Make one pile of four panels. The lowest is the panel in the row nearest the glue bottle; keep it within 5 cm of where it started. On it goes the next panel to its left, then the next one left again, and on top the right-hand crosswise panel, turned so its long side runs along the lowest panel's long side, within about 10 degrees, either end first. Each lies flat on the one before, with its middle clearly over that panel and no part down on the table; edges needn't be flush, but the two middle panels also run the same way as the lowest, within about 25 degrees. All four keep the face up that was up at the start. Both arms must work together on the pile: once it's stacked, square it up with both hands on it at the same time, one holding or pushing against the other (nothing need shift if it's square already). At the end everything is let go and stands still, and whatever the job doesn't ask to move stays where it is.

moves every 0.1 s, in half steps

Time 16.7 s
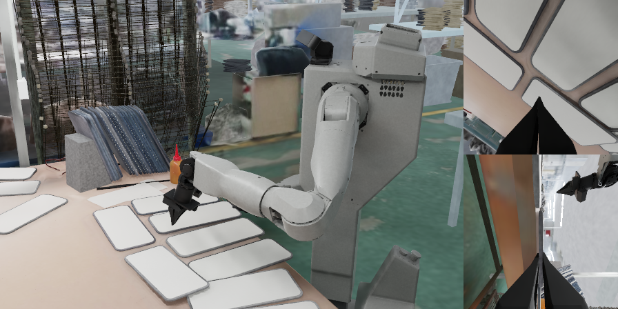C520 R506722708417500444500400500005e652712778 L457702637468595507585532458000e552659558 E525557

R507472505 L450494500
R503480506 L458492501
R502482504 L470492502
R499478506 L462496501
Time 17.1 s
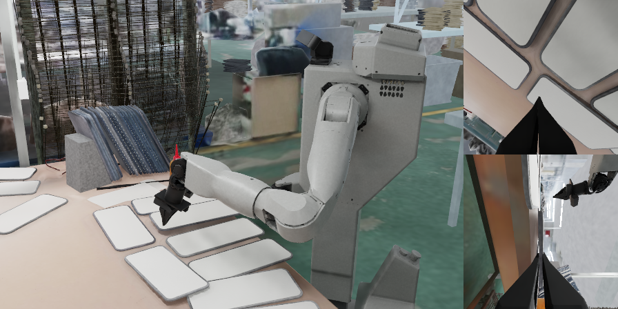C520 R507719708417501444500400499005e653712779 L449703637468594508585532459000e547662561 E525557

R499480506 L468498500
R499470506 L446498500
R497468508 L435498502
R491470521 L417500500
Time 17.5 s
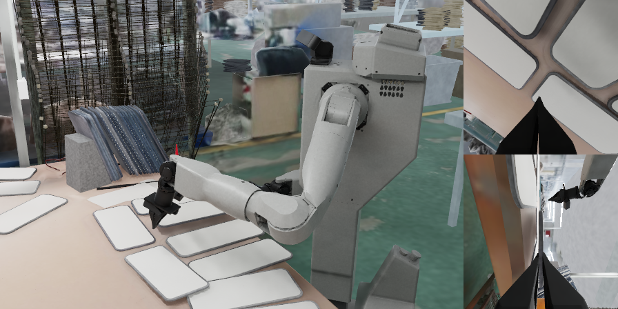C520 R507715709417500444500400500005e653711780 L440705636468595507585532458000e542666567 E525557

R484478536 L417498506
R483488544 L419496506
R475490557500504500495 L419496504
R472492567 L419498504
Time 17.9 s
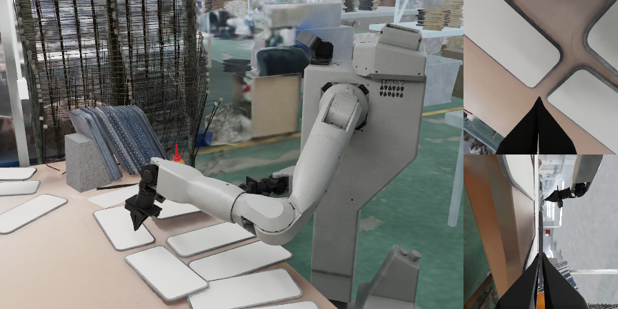C520 R503713718417500445500400500005e651711784 L425707636468594507585532459000e533671576 E525557

R469494571 L421500505500502502500
R469494571502502502495 L423500505
R469494573 L423498505
R469494571500504502495 L425498505
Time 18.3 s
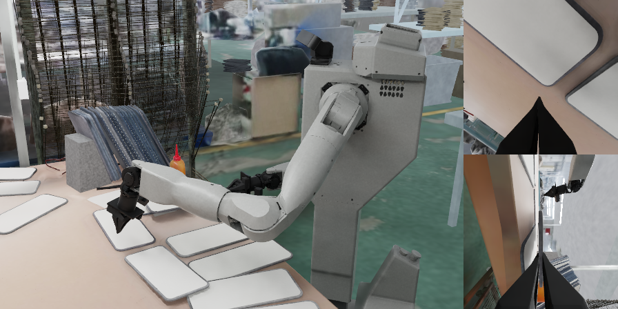C520 R497714731416500446500400500005e648709789 L411710636468595507585531458000e525674585 E525557

R481492544 L453496504
R484496534 L465496506
R484500534 L469502506
R481500538 L466504500
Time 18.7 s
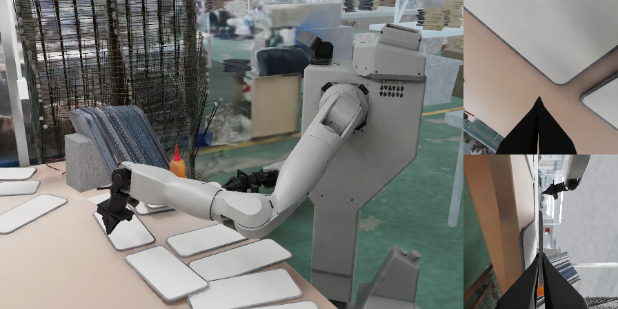C520 R494715738415500447500400500005e647709792 L404711636468595507585531458000e520674591 E525557

R483500538 L471498505
R489498525 L483506506
R495498511 L490512503
R495498509500502500495 L496516500
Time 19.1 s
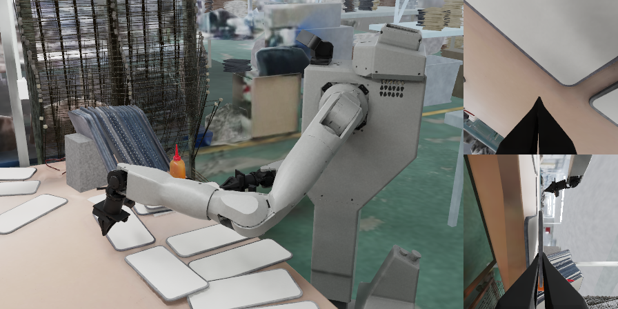C520 R493717742415501447500400499005e645708794 L401712637468594508585532458000e518674593 E525557

R495498507 L498516500
R497496508 L498508500
R497494506 L500512500
R497492506 L500514500
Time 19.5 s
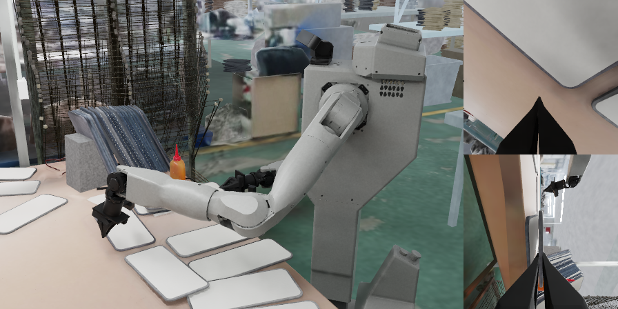C520 R493717743415501447500400499005e645708794 L400714637467594508585533458000e518675594 E525557

R498492504 L502516500
R497490506 L502512500
R498490504 L502506500
R498492504
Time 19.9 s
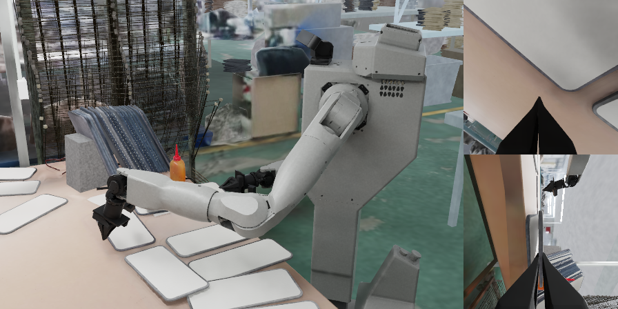C520 R492717743415501447500400499005e645708794 L400716637468594508585532458000e519675594 E525557

R498492500
R498494500
R500494500
R500496500
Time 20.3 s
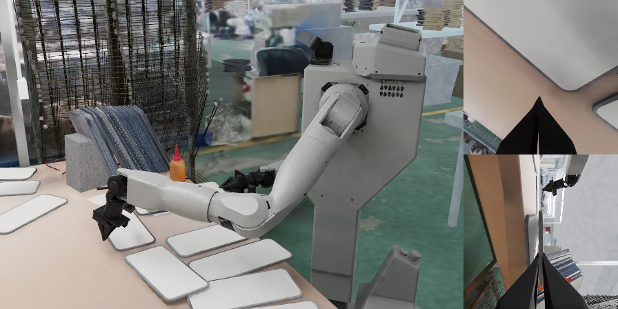C520 R492717743415500447500400499005e645708794 L400716637468594507585532458000e519675594 E525557

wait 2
L498496500
hold
L500496502
L500496500
L498494500
L500496500
R500498502 L500496500
R499498506 L500496500
R497504508 L500496500
R497510508500502500495 L500494500
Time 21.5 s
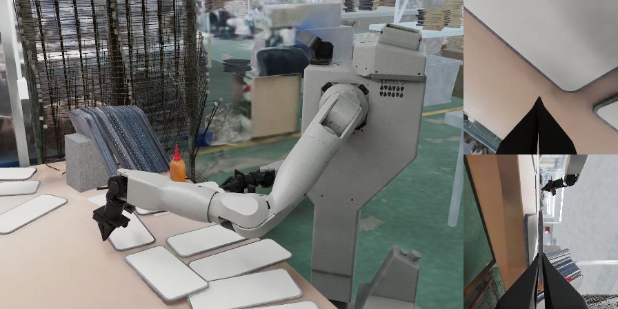C520 R492717744415500448501400500005e645708794 L400717637467594507585533458000e519676594 E525557

R498518504 L500496500
R500522500
R502516498500500500517
R502510496500500500517 L500496500
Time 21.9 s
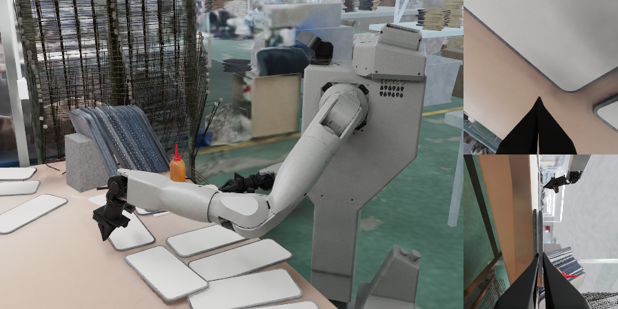C520 R492721746414500449500400500013e645709794 L400717637467594507585533458000e519676594 E525557

R500504496500500500514 L500496500
R502502496
R502502496 L500496498
R504502497
R514500500 L500496500
R522500505
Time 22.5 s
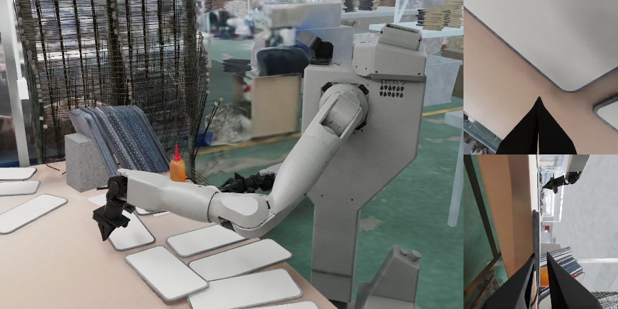C520 R492720745414499449501400500020e645709793 L400717637467594507585533458000e519676594 E525557

R531500490500496498540
R535500478500492498540
R538494454500486498540
R540492436500484498535 L500496500
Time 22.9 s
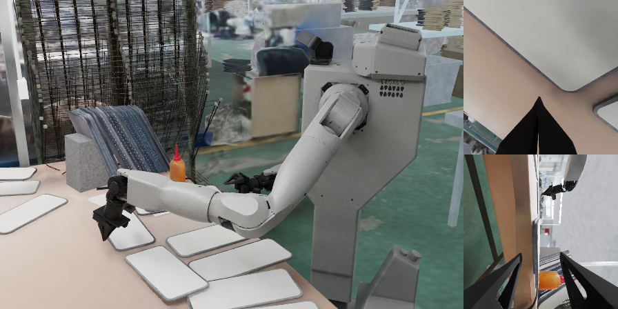C520 R498719740417499444501400501072e649707795 L400717637467594507585533458000e519676594 E525557

R538492436502484498524
R537494440502484498510
R538492438500484500500
R540492434500484500500
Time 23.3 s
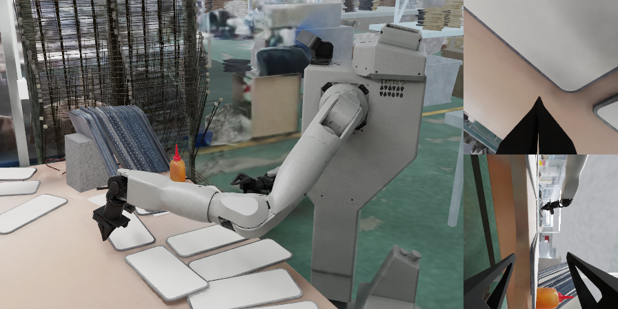C520 R505718728424499436501400501088e650707795 L400717637467594507585533458000e519676594 E525557

R541492430500482498500
R541490430500482498500
R538488436502484498500
R536488436502484500500
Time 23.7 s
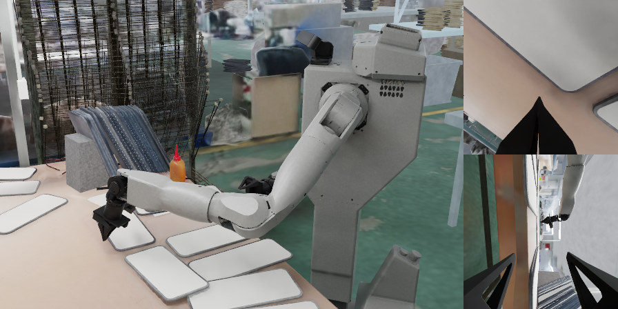C520 R512717716430499428500400500088e651707794 L400717637467594507585533458000e519676594 E525557

R538488434500482500500
R538488434500482500500
R534486434500484500500
R534486434502484500500
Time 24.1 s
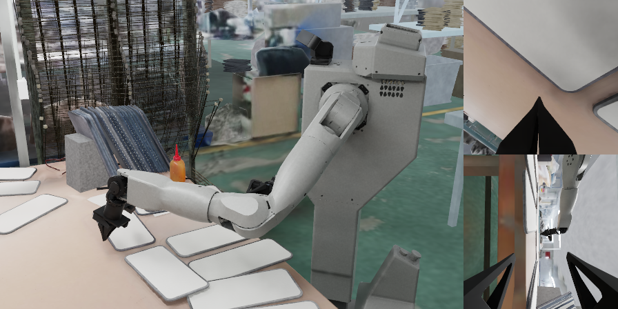C520 R519715703439499421500400501088e651707793 L400717637467594507585533458000e519676594 E525557

R536486434502484500500
R534486436500484500500
R529488443500486500500 L500496500
R524490450500488500500
